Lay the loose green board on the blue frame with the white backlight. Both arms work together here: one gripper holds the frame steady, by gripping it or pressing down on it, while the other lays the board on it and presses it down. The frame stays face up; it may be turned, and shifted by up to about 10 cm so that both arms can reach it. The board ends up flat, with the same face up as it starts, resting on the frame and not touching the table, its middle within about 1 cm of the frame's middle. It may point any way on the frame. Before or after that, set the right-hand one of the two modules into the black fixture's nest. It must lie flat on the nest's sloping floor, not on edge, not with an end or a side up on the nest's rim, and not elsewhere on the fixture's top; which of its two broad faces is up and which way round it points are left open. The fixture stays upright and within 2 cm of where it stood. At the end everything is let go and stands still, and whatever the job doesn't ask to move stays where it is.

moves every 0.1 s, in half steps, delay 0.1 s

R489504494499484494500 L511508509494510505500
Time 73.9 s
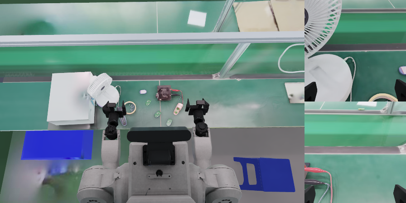C572 R569797348500534594600501500089e563788189 L445796346501534594600501498089e450787187

R480512487496470489500 L519514517489518511500
R481516483495462484500 L523514525486524515500
R482518481495462484500 L517510531489522514500
R481518483497462485494 L518512529489522514493
R479518484497462485494 L519516527486522515493
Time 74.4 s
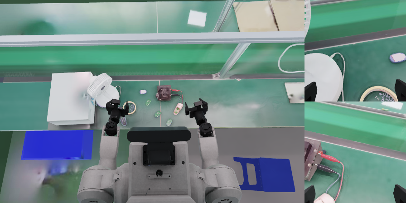C572 R564798346478537590596492527088e580786188 L452800349513545588598507482088e439789193

R478520483495462484495 L519514527486522515494
R481520483496462482500 L515510529489522514500
R481518485498462483500 L517510531489522514500
R481516485497464485500 L517512531488522516500
R481514488497464485500 L516512532488522516494
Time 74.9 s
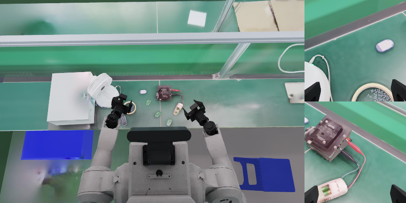C572 R557802341455545577580482557082e602780192 L460806353525558577591513460081e424790206

R480514487497462485500 L513510533489522514494
R483516487498462483494 L513510533489522514495
R484514488498462483494 L513510533489522514500
R484514488497462485495 L514508534489522514500
R485514491497464485500 L510508536489522514500
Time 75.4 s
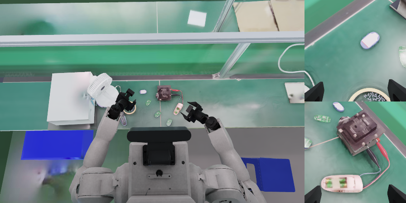C572 R551806336438554557553476581075e620774203 L467811358534571562579515440073e411788223

R486514492498464483500 L512508537489522514494
R483512489499462484500 L511508539489520514494
R485510491499462484500 L511506539489520514495
R485510493498464486500 L512504540489520514500
R485510493498464486494 L511502541491520515500
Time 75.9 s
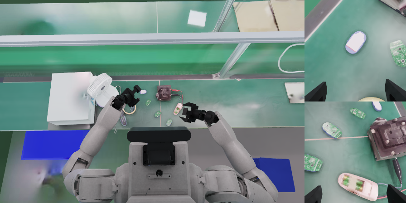C572 R546809332430564532519474595074e631769217 L474816362537582544562513423066e402783244

R484510495499464484494 L510502543491522515500
R484510495499464484495 L513502543490522513494
R484508498498464486500 L513502543490522513494
R484508498498464486500 L514502544489522514495
R484508498500464487500 L517502543489522514500
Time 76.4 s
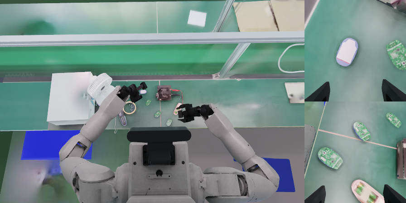C572 R541813327433574506483477596066e634768232 L480821366535590526544508411059e398776264

R481506495500464487500 L517504546489522514500e523474585
R481508495498464486500 L520504546490522513500e531476582
R478508496500464487494 L524506541493518510495
R476506499499464489494 L525508530494516505495
R475506496499464489495 L512518527498508503500
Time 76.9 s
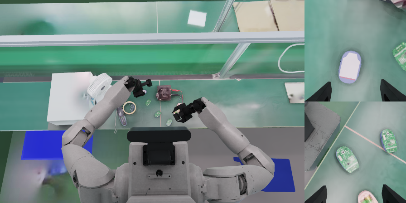C572 R537816323445582483450484585061e632769246 L484826372528595509527501404054e402770281

R474508498500464487500 L503528520
R474508495499464489500 L501522506e520518490
R472508494499464489500e479496570 L503508500e517518488
R474510495497462488495e484488576 L507500500
R480510497498460486495e481486581 L506498502
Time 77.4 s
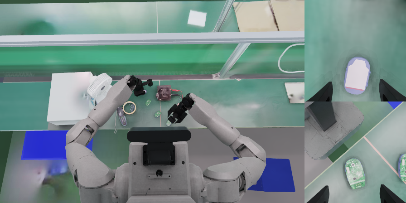C572 R531820318466586463422496562055e625771261 L485831374527596507524500403053e406772283

R481510505499462484500 L502494507
R475508506501466488500 L502494507
R476506502501478496500e487482556 L501494506
R487514497498492499500e509470545 L502496504
R502512507 Le512512491
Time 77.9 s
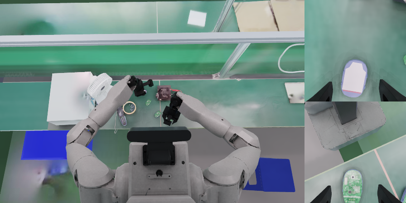C572 R527823316483588455409503541052e621769273 L485831374527596507524500403053e407772283

R511510521 Le511512489
R500514507e509480522 L504504498
R496520495e510476526 L503510490
R499514502 L498504496
R502504517
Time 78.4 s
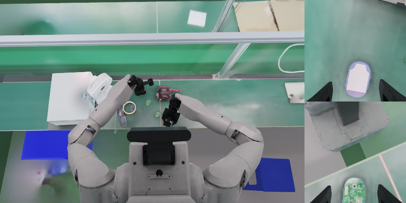C572 R528827316483588455409504541052e624764278 L486830375527596508524501403053e408773282

R498504506 L498498503
R496502499e504490511 Le507508490
R497502498e504490511 Le506508492
L504502498
R500498507
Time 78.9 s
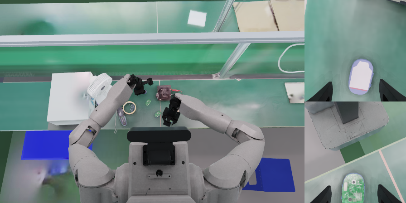C572 R528827318483588456409503542052e624762280 L485829375528596508524501403053e409774282

R498504499
R499504494
R498502496
hold
hold
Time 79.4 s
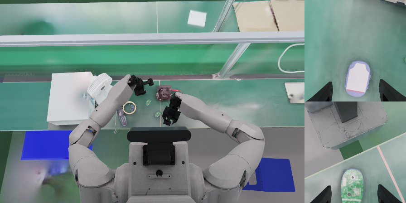C572 R528827318483588456409503542052e624762280 L485829375527596508524501403053e409774282

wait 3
R501510498500502500500 L504508498
R504518498500506500500 L507512498500504500500
R505520496 L510514497
R506514495e510486507 L503508500
R507512498e509484512 L503508500e513512490
R508510506 L503512500e515514487
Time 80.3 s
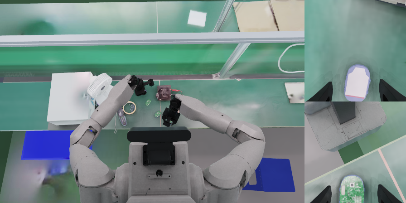C572 R528831316482588456410503544052e625762280 L486831375528596508523501403053e410775281

R503504515 L506514495
R502510504 L505514494
R502514501 L501512498
R502510501500502500470e502492507 L500508500500500500469
R503504500500500500470e504492508 L501504498501500498469e506506492
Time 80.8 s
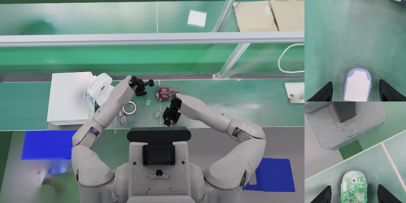C572 R529833317481588457411503545046e625760281 L486834375528596508523501403046e413777280

R503500502500500500483 L501502498501500498482
R500500503500500500493 L502504497500500500493
R500500500500500500493 L500502500502500501493
R500500500500500500493 L500500500502502501493
hold
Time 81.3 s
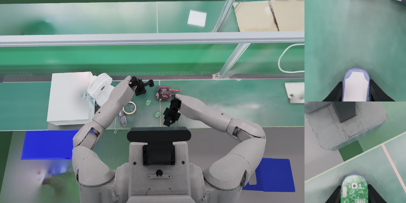C572 R528833317481588457411503545030e625760282 L487834375528596508523502403030e413778279

hold
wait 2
R502472501 L500484500
R500446503 L498466499
R499448512502514507490 L492464497500492500490
R499464524504528511490 L480472497500486500490
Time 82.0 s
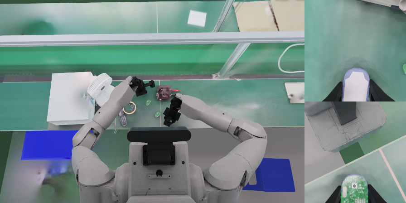C572 R528828317479588457411502546030e627758281 L488832374528596508522502402030e413778279

R504482521503536512490 L472484494500478500490e500516470
R506494512501536511490 L467494490499474502490e507524458
R503498510500536513490 L473510476496474499490
R500496513502536514490 L486510472495476496490
R502496517502536514490 L481504478497474498490
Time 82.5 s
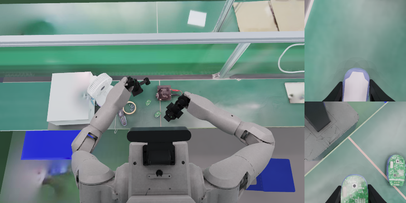C572 R526822325455585472433489574029e634756274 L479828373525596514543503410030e416782270

R501496516502536514490 L483506479498472499490e614566421
R501498516500536513490 L496508469496474495490e621558424
R500498513500536513490 L496510466496472495490e620548429
R499498514502536514490 L492510471496470495490e617536436
R500498513502536514490 L484506478498470496490e614526447
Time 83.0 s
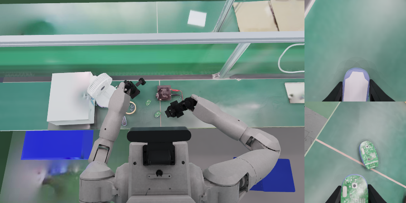C572 R525820331439578490460480589029e638756266 L473827371520596520560504420030e434792257

R500498513500534513490 L490510480498476496490e593516458
R499498512500534513490 L499514482499484494490
R499496514502536514490 L501522486498494496490
R497498513502536514490 L497526490e552502485
R497500510500536513490 L494522495e559502490
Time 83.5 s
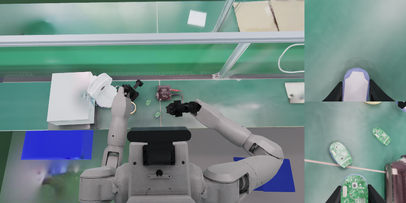C572 R524817337429569515494474596029e640757257 L470830368519596522570503429030e451796249

R497498510499534514490 L505516496
R494496511501534516490 L520516493498500493490
R496498515502536514490e485530453 L505516496e534498496
R490498510501534516490e477536452 L497510498e534498498
R485498506499534517490 L500504497
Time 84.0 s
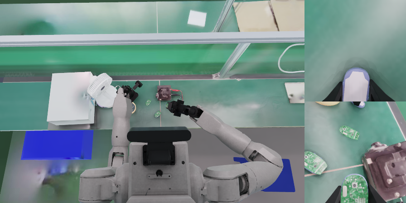C572 R525814345431558543532472590029e638762246 L468834368518596523571503430030e459796248

R487500507501534516490 L508502496
R489498511501534516490
R491494515502536517490
R489494514502536517490 Le518498499
R486498512501534516490 Le520498500
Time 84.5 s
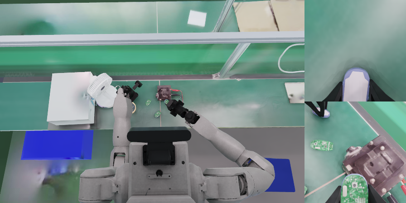C572 R525813350440549564560475576029e631770238 L469834368519595523571503430030e462796248

R486496512499534517490
R488492516502536517490
R489492517502536517490
R486494515501536518490
R487494517502536517490
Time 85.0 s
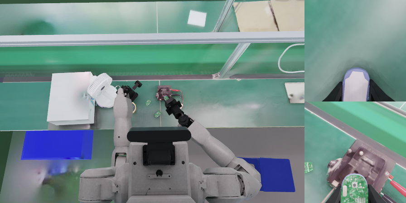C572 R524811355458540582584483552029e618780229 L469834368519596523571503430030e464795248

R488496519502536517490
R488494519504534518490e404542467
R490494520504536518490e399540470
R488498519502538517490
R485500519502534517490
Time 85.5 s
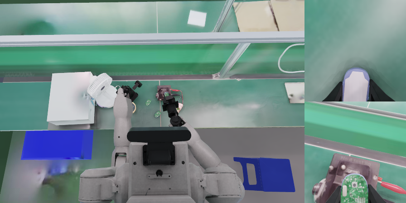C572 R524809361482533593598495521029e598790222 L469834368519596523571503430030e464795248

R487498520503530515490
R495498516501518508490
R496504512500506503490
R501508511
R502510514
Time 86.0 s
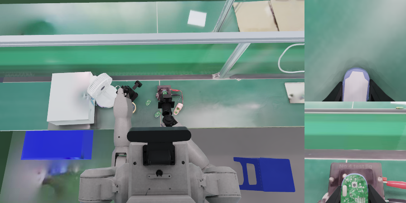C572 R522810364495531595600503504029e583794221 L469834368519596523571503430030e464795248

R499506514
R499504514
R499502512
R497500508
R496498505
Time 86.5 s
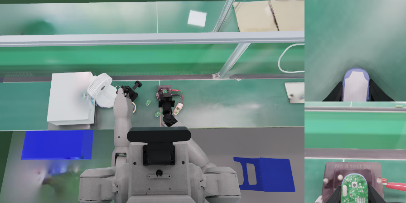C572 R523813366496531595600502503029e582794222 L469834368519596523571503430030e464795248

R498496503
R498496503
R499496502
R499496502
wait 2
R498506506504500501490
R497512510507502500490
R497514508
R496514502
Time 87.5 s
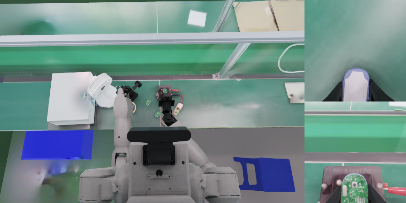C572 R523814368497528596600503503029e582795223 L469834368519596523571503430030e464795248

R497514500
R500510500
R499510494497500500490
R499510492
R499512492490500500490
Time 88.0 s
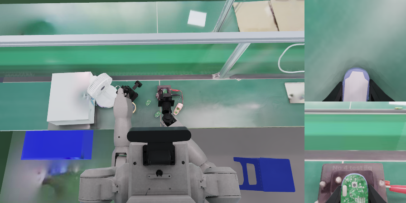C572 R523816369497528596600503502029e581795224 L469834368519596523571502430030e464795248

R499512492483500499490
R498508493487500500490
hold
hold
hold
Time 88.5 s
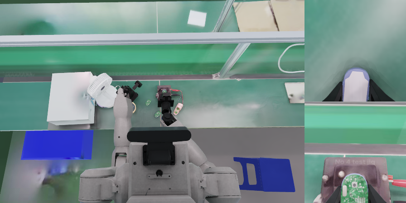C572 R522817368496535594600503503029e580795224 L469834368519596523571502430030e464795248

hold
hold
R500502500500500500515 L499500502500500500514
R500502500500500500515 L499500502500500500513
R500500500500500500511 L499498502502500501510
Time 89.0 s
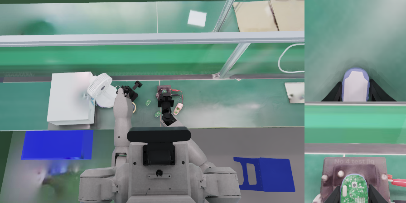C572 R522817368497535594600503503037e580795224 L469834368519596522571502430036e464795248

R500500500 L498496503
L498496503
L498498503
hold
R499478489 L502474501
R497454480 L503452500500502500500
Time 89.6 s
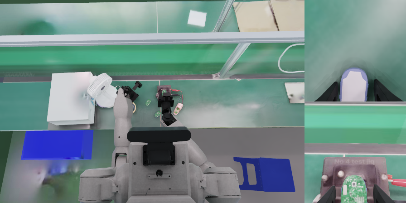C572 R522816367497535594600503502043e580795223 L469834367519596522571502430041e463795248

R495460484490494510496 L512456497502518497500
R496480492478488519500 L515476494504532495500
R501490498473486519493 L517488491502538494506
R497492500471486521495 L520490490500538493506
R492490501472484524493 L525490491500538493507
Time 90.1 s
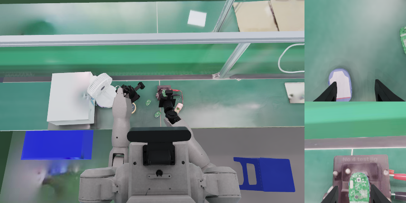C572 R521812364485549586598516508035e581795223 L474828364528594517554499416044e459796248

R494488505473484522495 L525490491502538494500e435498513
R491486505473486522493 L523492490502538494505e425498515
R489490504472486524495 L511494489502538494500
R486490505472486524493e507500543 L506494492504536495505
R488490506472484524495e518498552 L519492492502538494500e443490525
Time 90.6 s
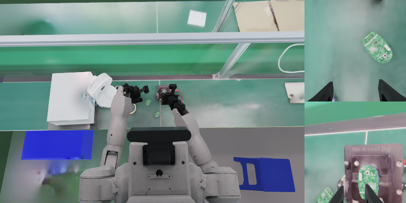C572 R519811364462564567591540513023e579795228 L482826361539592507522498402052e447795251

R498492509473484519493 L530490488500538493505e434488530
R506494512473488519500 L517490491502540494500
R495496506473486522493e584476572 L500492497502536497505
R489494504473482522500e608464583 L515492494502536494500e446482537
R517498513471486518500e608456586 L527492491502538491505e438478541
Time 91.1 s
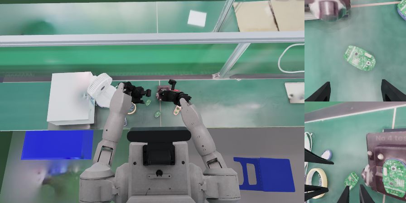C572 R514810362439568541577562512010e587793241 L489824357546588493487499401059e437793257

R523494520471486518500e599452588 L516494492502540494500
R517490521474486518491 L498500503504534498500
R511494516475488516491 L511500499504532495500e455476541
R507496510485492509500e560454556 L514502495501520496500e446474534
R508498509e554460539 L493506502500506500500
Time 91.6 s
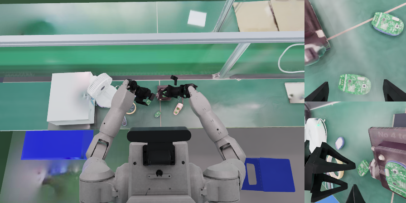C572 R514809363424562517564577502000e606783258 L497824352548585478456502410062e428789265

R516496512 L475510516
R511494511 L491514505e462482516
R502496504e536470522 L500516500e457478520
Re545462527 L492512501
R512496507 L482510514
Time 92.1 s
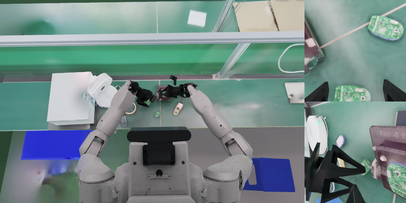C572 R513810361423562513563578502000e614777264 L497828352548585477455502411062e420785269

R517488518 L494506508e483488512
R497504498e519484512 L496502505e484490511
R488512486e515486509 L495496504
R498504493 L491496508
R510494507 L494498505
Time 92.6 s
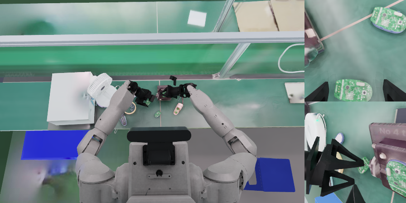C572 R515810363424563514564577503000e618774266 L496829353548585478455502411062e418784270

R505496504 L495498504
R497500498 L496498502
R495502496
R495502496
hold
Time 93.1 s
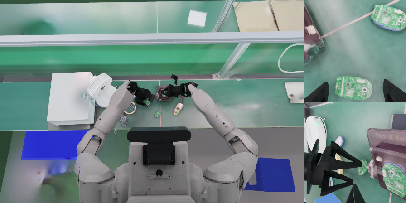C572 R516809364424563515564577503000e619773266 L496829353548585478456502410062e417784270

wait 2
L499510504
L498518506502502501500
L499520504e488488516
L500518503e482486517
L496514502
L492510507
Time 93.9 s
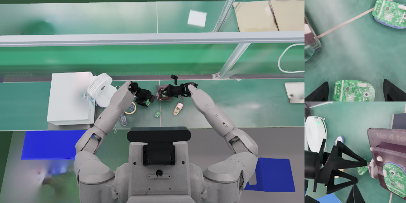C572 R516809364424563515564577503000e619773267 L495833354547586478455502411062e416782272

L499512502
L504514498e490490510
L502512497e490490510
L500500500
L500500500
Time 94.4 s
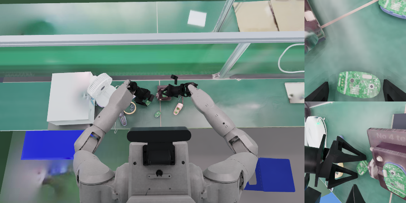C572 R516809364424563515564577503000e619773267 L495834355547586479455503411062e415781273

hold
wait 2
L500506497
L500510497
L498508499500498500481
L498506499502498501481
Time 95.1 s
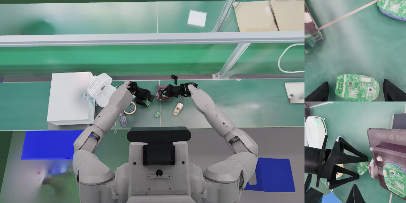C572 R516809364424563515564577503000e619773267 L495834355547585478455502411054e414781273

L500506500502500501489
L501502498500502500494
L501502498500500500494
L502504497500500500494
L502502497500500500504
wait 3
L498480499
L494456498500498500500
Re522476517 L484456498500482500500
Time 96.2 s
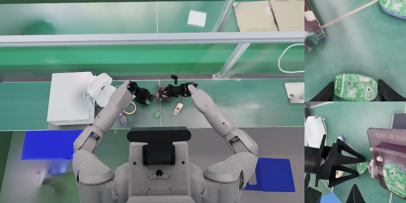C572 R516809364424563515564577503000e619773267 L495833355547586480456503410049e413781273

Re529468522 L472472496500466500500
R511496509 L463490489500460500500e457498451
R510492513 L460500480497462500500e457500444
R496504495 L461498478497462500500
R494510488e522474517 L464494488498460499500
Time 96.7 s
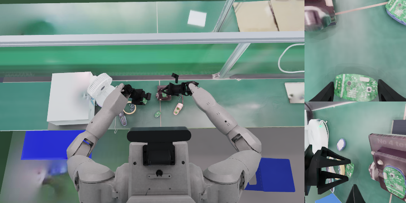C572 R516808365424563516564577503000e622769270 L487827355550586497488504401049e405781263

R498506493e525470520 L470494487498462499500
R510494510 L468498486498462499500
R479486514506500502500 L471498488498466499500
R437504484506492502500 L476498492497470498490
R420514469506488502500e478504526 L481498495498474499504
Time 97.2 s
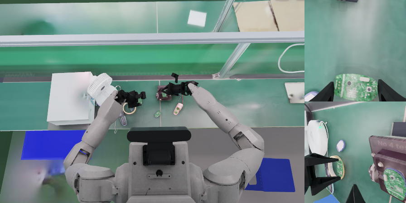C572 R515807366424563517564576505000e623767272 L480825353549586512517504402049e403783251

R412514473505486504500e474502533 L480498500498474499500
R423508491509488502500 L482498501500472497500
R438498508510492503500 L487498500500474497500
R432514503502496501500 L487500500498474499500
R428532502496502499500e456506537 L484498505500472497500
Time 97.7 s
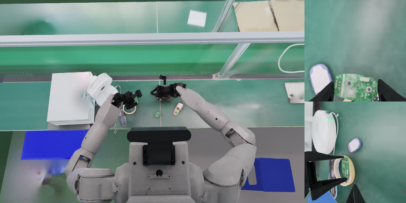C572 R496809364422560514562577515000e614770279 L473825355544587524542504410049e406786243

R435532503494504498500e462502536 L485498506500476497500e546524467
R439526511494502501500 L485500506500476497500e553526470
R442526529494506501500 L490502507498472496500
R446534524494506498500 L491500505498474496500
R439536514493504500500 L487502507500474497500
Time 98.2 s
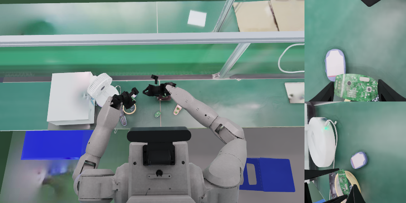C572 R484817369423562516564577508000e603773284 L469825357538586533561504421049e415790237

R443540509494504501500 L479500514501472498500e567522478
R453538512496504499500 L484502511498474499500e587526479
R466536502e474496520 L498504506498476496500
R477532500e485494519 L505504506499478494500
R484526501 L504504505499478494500e618518487
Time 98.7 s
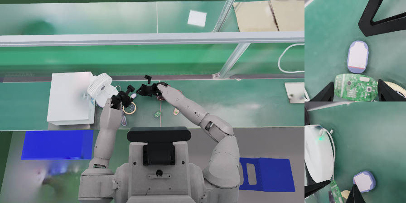C572 R472825371423562515563577503000e592776288 L463826361528586542578505437049e433795233

R490524503 L501504506499482494500e602510492
R494516498 L506502502499490494500
R493510492 L512506501
R496506492 L503512502e546500503
R496506492 L502514504e556500505
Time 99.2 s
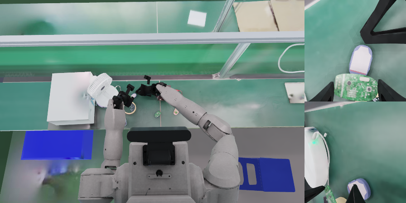C572 R473828373424563516564577503000e590776289 L462827363526586544582504443049e450797231

R496506492 L511512509
R496506492 L521512506
R500504497e509490512 L505508504e525500504
Re507490510 Le522500501
R503498502
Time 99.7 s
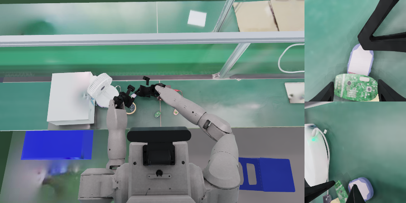C572 R471829371424563515564577504000e590775290 L463830363526586543583504444049e456797232

R505500504 L504496501
R504504498 L502496501
R500504497
L502498501500498500490
L502498501500498500504
